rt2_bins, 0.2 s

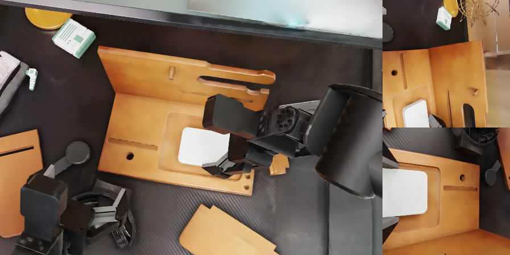R 366 56 38, 0 60 -80, 100 1 1, 64. L 267 231 123, 83 -11 -55, -15 -99 -2, 107. Camera 141 56 834, 30 5 -95, 17 -99 0

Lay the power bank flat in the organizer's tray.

0 128 129 124 129 129 130 143 128 128 128 128 128 128 0
